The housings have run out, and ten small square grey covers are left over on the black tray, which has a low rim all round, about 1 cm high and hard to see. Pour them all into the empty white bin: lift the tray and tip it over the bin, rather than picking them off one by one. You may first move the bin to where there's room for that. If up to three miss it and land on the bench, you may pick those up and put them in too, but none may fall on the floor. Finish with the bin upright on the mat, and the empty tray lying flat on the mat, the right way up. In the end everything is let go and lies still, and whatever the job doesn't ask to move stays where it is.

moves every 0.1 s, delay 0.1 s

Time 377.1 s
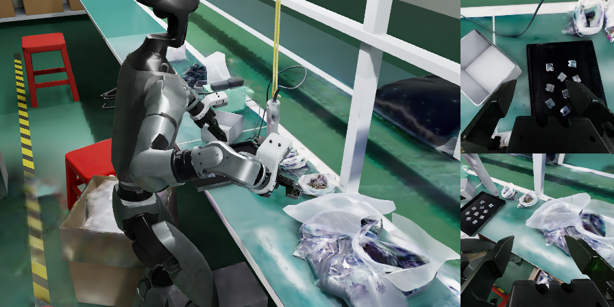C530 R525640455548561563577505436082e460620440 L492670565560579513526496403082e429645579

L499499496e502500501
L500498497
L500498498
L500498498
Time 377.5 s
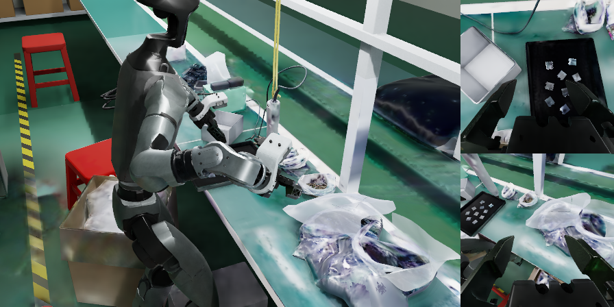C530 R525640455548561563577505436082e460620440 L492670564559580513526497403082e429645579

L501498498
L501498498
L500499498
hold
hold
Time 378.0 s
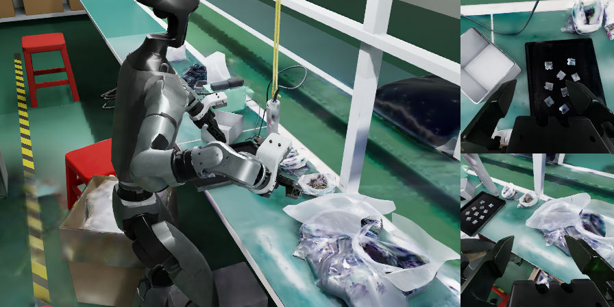C530 R525640455548561563577505436082e460620440 L492670564560579513525496403082e429645579

hold
hold
L497506504498498503460
L494511507496496505460
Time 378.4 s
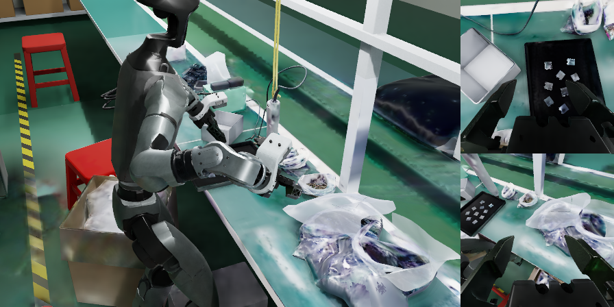C530 R525640455548561563577505436082e460620440 L492670564560579512525496403076e429645579

L491519511495493508460
L490522512494491509478
L491527512494492509491
L493530510495493507500
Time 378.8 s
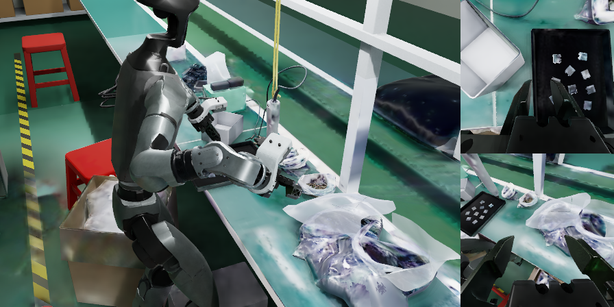C530 R525640455548561563577505436082e460620440 L489676567551585512533493406030e427644579

L496525508497495504500
L498519505499497502500
L499512503
L499509501
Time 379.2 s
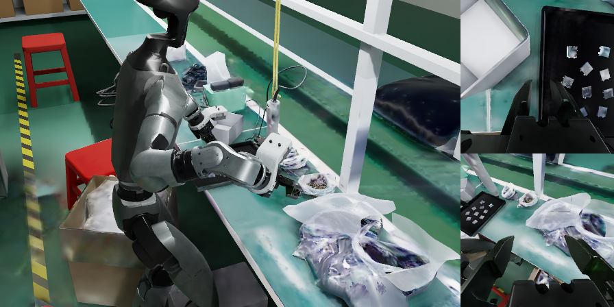C530 R525640455548561563577505436082e460620440 L487684569546588511538492408029e425645577

L500505501500499501471
L500503500499499501471
L500502500499500500484
L499502501500500501494
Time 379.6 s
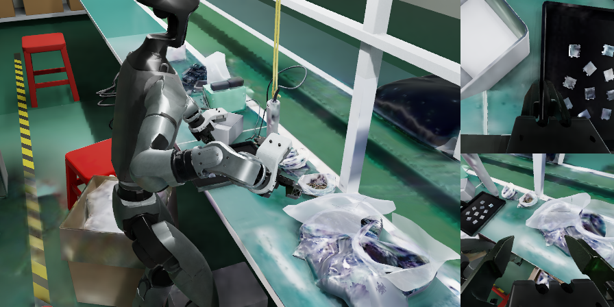C530 R525640455548561563577505436082e460620440 L487685569546588510538491408007e425645577

L499502501500499501494
L498502501500499501494
L499502501
L499502501
L499502500
L499502500
L500493499494504498494
L501483497488509496494
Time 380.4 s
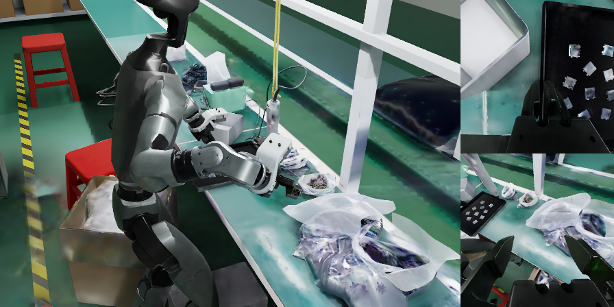C530 R525640455548561563577505436082e460620440 L487685569546588509537490408007e425644578

L501474498487514495495
L500471498489518494495
L498469503493519493496
L498466509497518492496
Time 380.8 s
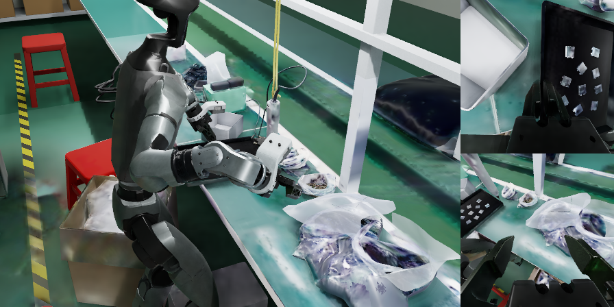C530 R525640455548561563577505436082e460620440 L486679569549587491521478405005e423638584

L497463523501514491496
L497462534503511490496
L496464549505504489496
L496467558507498489496
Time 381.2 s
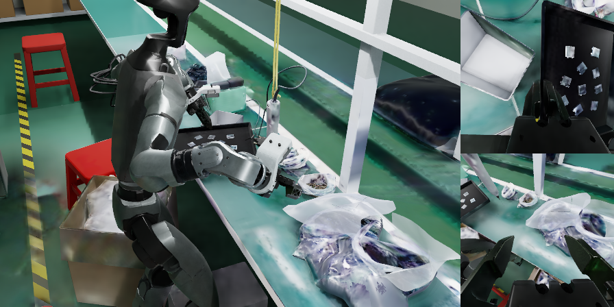C530 R525640455548561563577505436082e460620440 L484668577553583482503476403005e418628588

L493469566508491489496
L492468569508488489496
L494467571508484489496
L497466572509481489496
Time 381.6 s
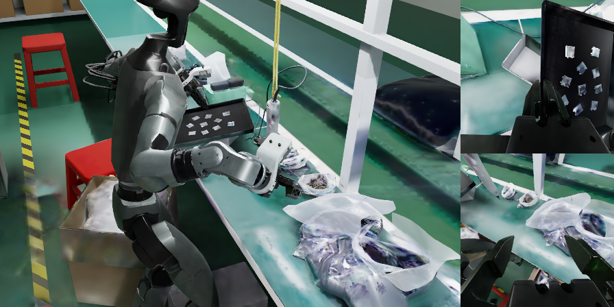C530 R525640455548561563577505436082e460620440 L480660597562578492511482402005e413624587

L500469567509479489496
L501472563509479490496
L504474557509479491496
L506476554509479492496
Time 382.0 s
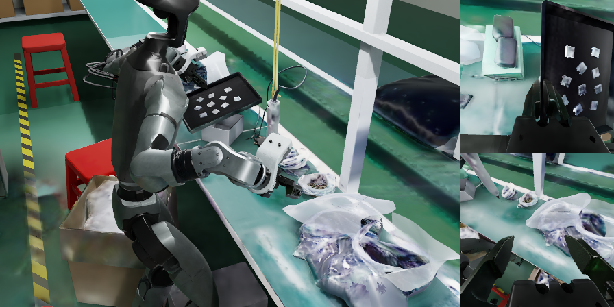C530 R525640455548561563577505436082e460620440 L480652618569571514532488406005e414623588

L507479548509480493496
L508482542508481494496
L509484537507482495496
L509484534507483496496
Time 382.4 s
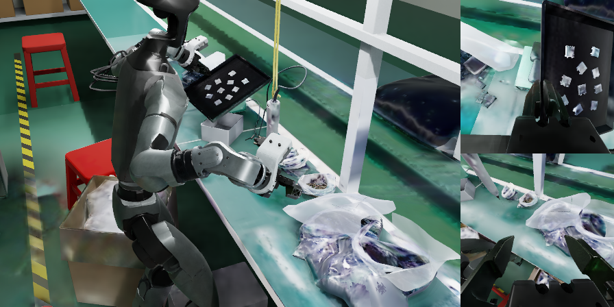C530 R525640455548561563577505436082e460620440 L482647634567564537553494415005e420624591

L508485528506485497496
L507486524505487497496
L505487517504490498496
L503487513504492498496
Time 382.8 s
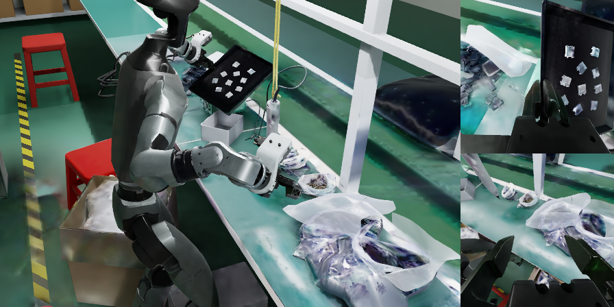C530 R525640455548561563577505436082e460620440 L485644643561561552567497426005e425625593

L502489507503496498496
L502490504502498498496
L502490503502500498496
L503490503502500497496
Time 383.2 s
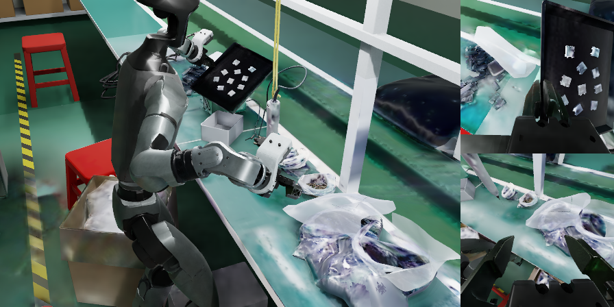C530 R525640455548561563577505436082e460620440 L485644645557560555570498429005e427625593

L503489502502500497496
L502489503502500497496
L502490502502500498496
L502493501
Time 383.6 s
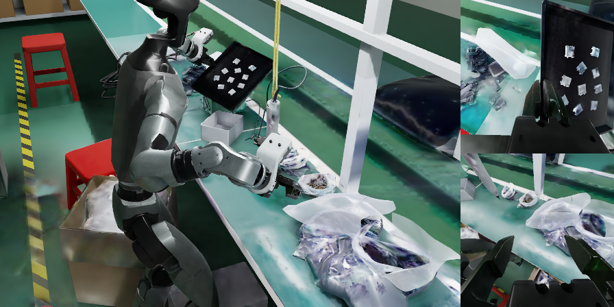C530 R525640455548561563577505436082e460620440 L485643645558559556570498429005e427625593

L501496501
L500498501
hold
hold
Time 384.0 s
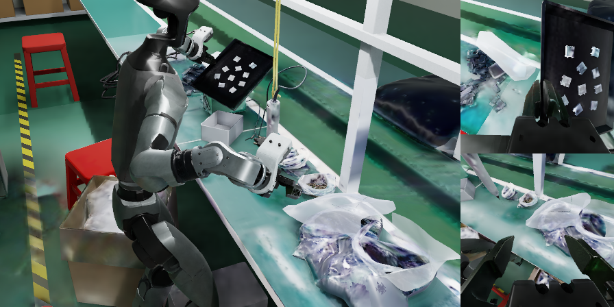C530 R525640455548561563577505436082e460620440 L485641646559558556570498429005e427624593

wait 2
L501499499502500499496
L501497497505500498496
L501496496507500498496
L501496495508500498496
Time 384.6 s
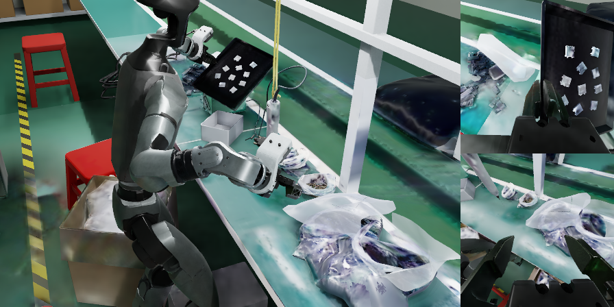C530 R525640455548561563577505436082e460620440 L486641645560556558570499428005e426625593

L500496496507500498496
L500497495506500498496
L499498497504500499496
L499500497503500499496
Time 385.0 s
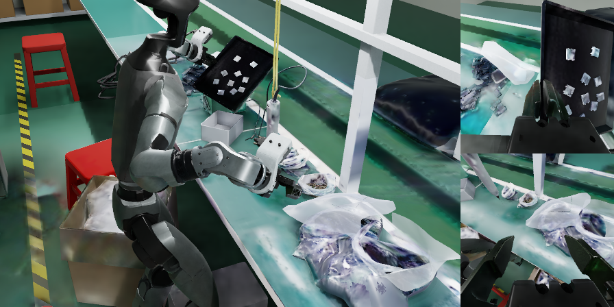C530 R525640455548561563577505436082e460620440 L486639643562550561569503428005e424628591

L499500498
L499501498502500499496
L499500499
L499500499502500500496
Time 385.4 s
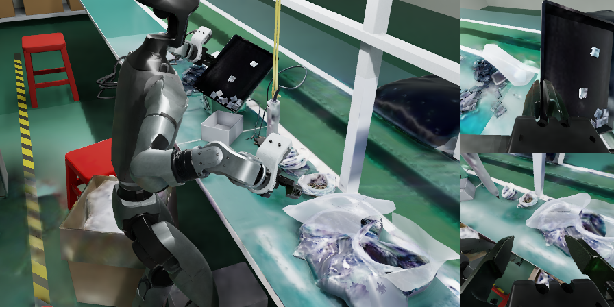C530 R525640455548561563577505436082e460620440 L486639642562548562569504428005e424629590

L500500499502501500496
L500500499
L501500499501501499496
hold
